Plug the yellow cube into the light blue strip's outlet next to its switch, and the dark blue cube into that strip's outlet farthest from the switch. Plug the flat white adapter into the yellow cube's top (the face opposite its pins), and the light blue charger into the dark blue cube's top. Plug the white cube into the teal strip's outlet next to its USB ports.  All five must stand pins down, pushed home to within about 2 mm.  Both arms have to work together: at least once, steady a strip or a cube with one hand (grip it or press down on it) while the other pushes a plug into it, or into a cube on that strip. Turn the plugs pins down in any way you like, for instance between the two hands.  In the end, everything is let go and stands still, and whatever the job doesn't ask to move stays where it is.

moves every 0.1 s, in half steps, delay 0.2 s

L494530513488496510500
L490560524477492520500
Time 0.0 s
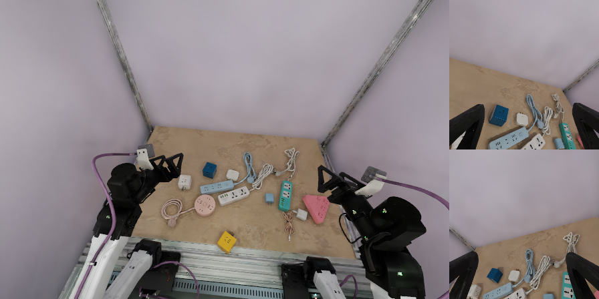C550 R586612328489513599590543504089 L460627348540516590581448473088

L487610545455492536500
L487644558440492548500
L481664555430496559500
L479668546428500564500
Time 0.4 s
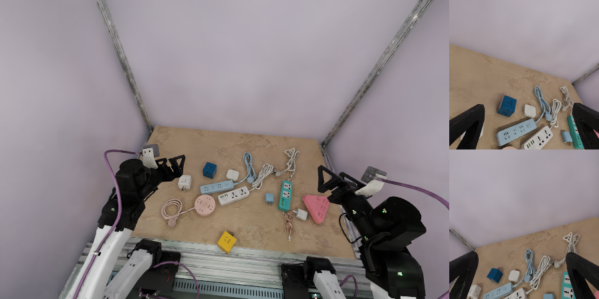C550 R586612328489513599590543504089 L460638353537533587585451482088

L474664525428508567500
L473656513430514568500
L477640511439518559500
L483632516448518550500
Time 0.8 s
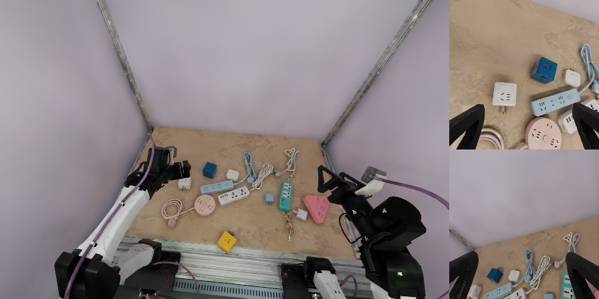C550 R586612328489513599590543504089 L458668361521575563596474498088

L487600509463514533500
L490570506478510522500
L492524507494506513500
L494498508501504507500
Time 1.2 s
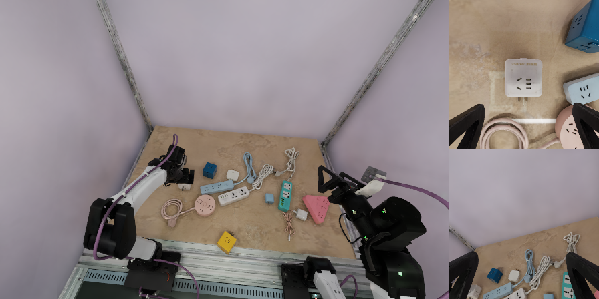C550 R586612328489513599590543504089 L456692361506593535600495496088

L498490508504504504500
L498488508503504504500
L498488508503504504500
L498488508503504504500
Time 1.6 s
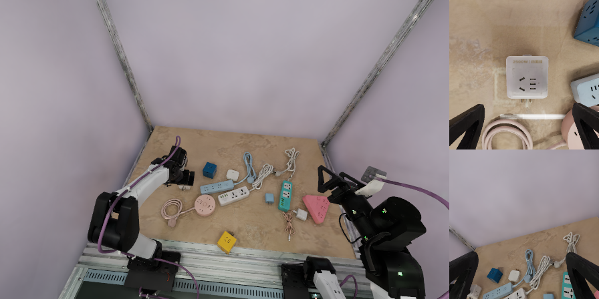C550 R586612328489513599590543504089 L456694361504595532600497495088

L498488508
L499490506
L499496502
hold
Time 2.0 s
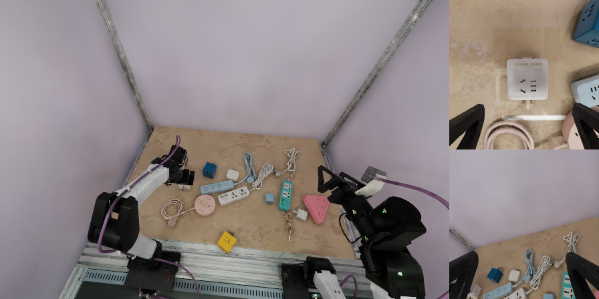C550 R586612328489513599590543504089 L456693362504594534600498493088

L500502496
L500502496
hold
hold
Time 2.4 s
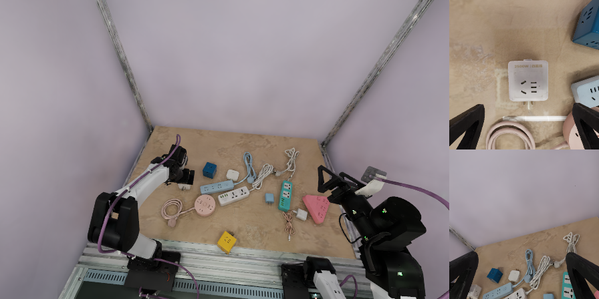C550 R586612328489513599590543504089 L456693362503594534600499493088

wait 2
L505502516508500497500
L510506534513498496500
L513530547513500496500
L513556551511500496500
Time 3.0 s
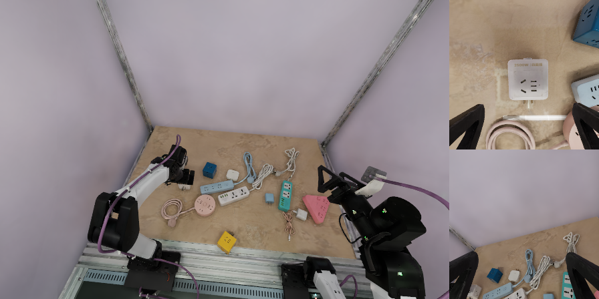C550 R586612328489513599590543504089 L456693363503594534600499493088

L508578538505500498500
L502590523500498500500
L498576508497498501500
L497556505497498501500
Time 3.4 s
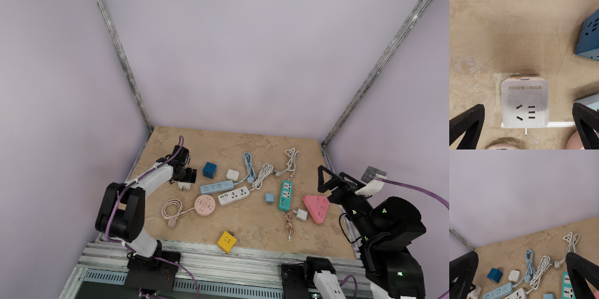C550 R586612328489513599590543504089 L457701368504593536600499492088

L496532503
L495516502
L495512497
L496512496
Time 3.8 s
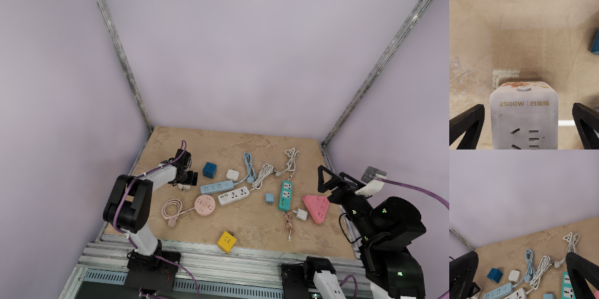C550 R586612328489513599590543504089 L458708369503594534600499492088

L496512494
L495512493
L495512493
L497506496
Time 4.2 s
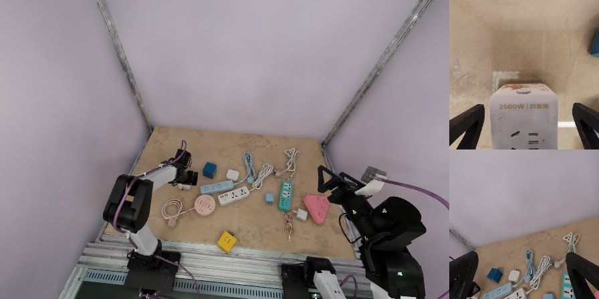C550 R586612328489513599590543504089 L458708370503594534600499492088

hold
hold
hold
hold
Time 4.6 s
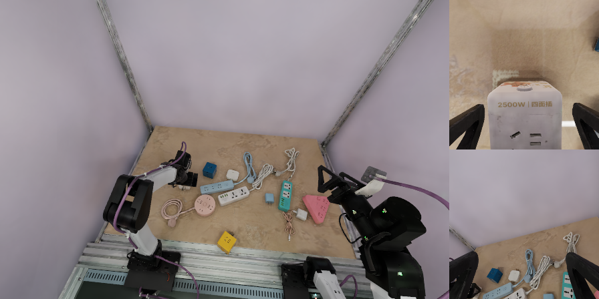C550 R586612328489513599590543504089 L457710369503594534600499492088

hold
L498500499498500499460
L498500499498500499460
L498500499498500499460
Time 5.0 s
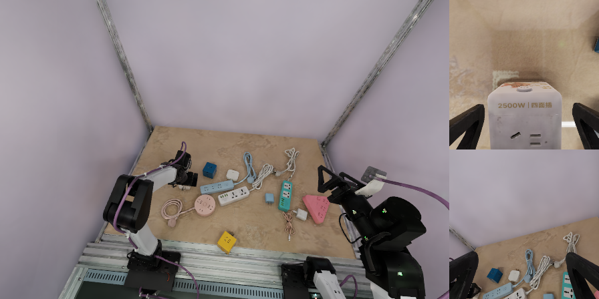C550 R586612328489513599590543504089 L457710369503594534600499492082

L501500498499500497460
L501500498499500497460
L501500498499500497460
L496494485493500501490
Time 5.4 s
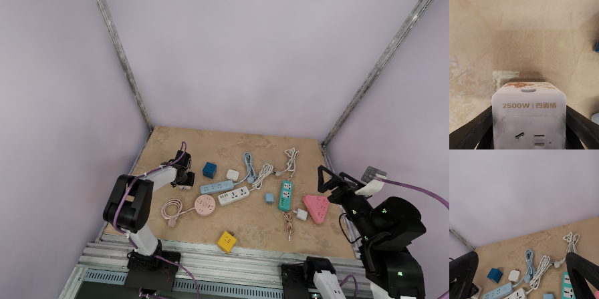C550 R586612328489513599590543504089 L457710369503594534600500493058

L493490470485500504490
L500452473486502502490
L507414481490506497490
L549378518509520487490
L590350561531532473490
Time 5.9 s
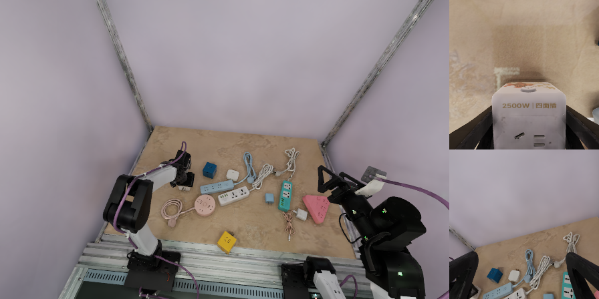C550 R586612328489513599590543504089 L457709367502596529600501493058

L643364576541552462490
L680392570543566459490
L705416551539578457490
L717426544540582455490
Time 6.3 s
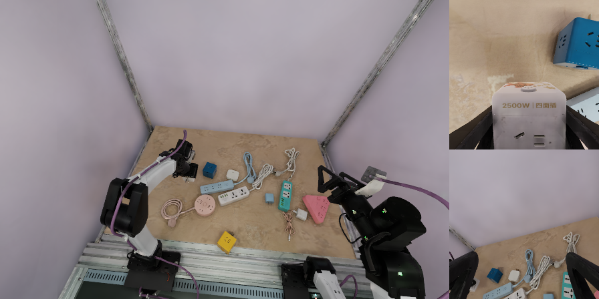C550 R586612328489513599590543504089 L467693373514592537598492481058

L720424534543584454490
L723414524546584452490
L722400503550586449490
L724390491552588445490
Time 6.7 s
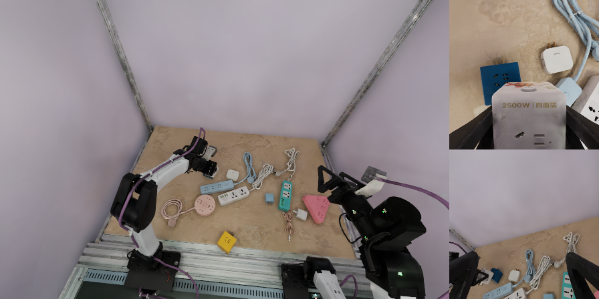C550 R586612328489513599590543504089 L494689377543583536582481446058

R489532508482492496500 L717386468553590444490
R479564516462482492500 L714382452554590442490
R469600536436470490500 L703380429556592441490
R462616550418460490500 L696376412557592439490
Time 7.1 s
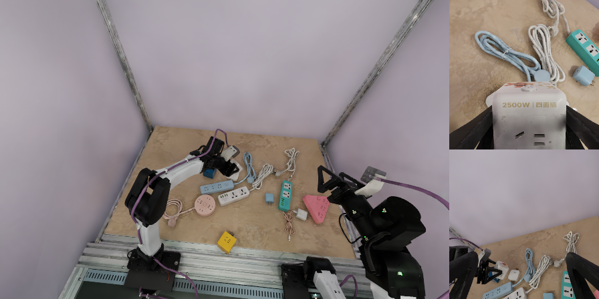C550 R586614328489516598590543503089 L523682375570566526552478417058

R457620550408452496500 L680380400557588439490
R454622542404448504500 L664386396555582440490
R453614523408448514495 L624424412543564450490
R451602509411448522495 L592458432534548459490
